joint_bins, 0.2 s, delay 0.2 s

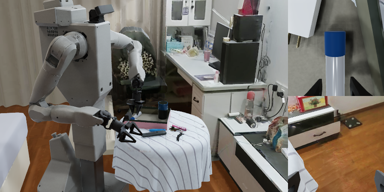R joints 32 -3 -3 126 -5 -25 0, 439 -254 118, 93 -2 -36, -2 -100 0, 89. L joints 26 74 -75 -132 -1 45 42, 246 201 43, -2 -21 -98, -100 9 0, 32. Camera 964 -1594 876, -32 88 -34, 94 34 0

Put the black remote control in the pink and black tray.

128 128 128 128 128 128 128 251 152 101 122 141 100 116 171 117
